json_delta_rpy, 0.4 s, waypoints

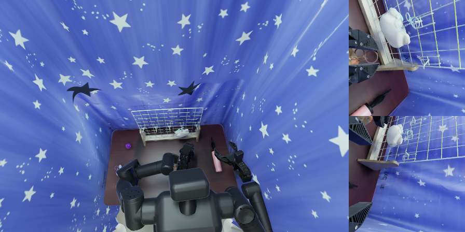R 371 -276 255, 87 35 -34, 37 -93 0, 108. L 396 -65 195, 76 -28 -58, -36 -93 -1, 29. Camera 7 35 1316, 49 0 -87, -5 -100 -2

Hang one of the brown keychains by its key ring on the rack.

{"right": {"position": {"x": -0.1, "y": 0.2, "z": -0.1}}, "left": {"position": {"x": 31.5, "y": -45.5, "z": 30.5}, "rotation": {"roll": -6.4, "pitch": -15.2, "yaw": 6.3}, "grip": 0.14}}
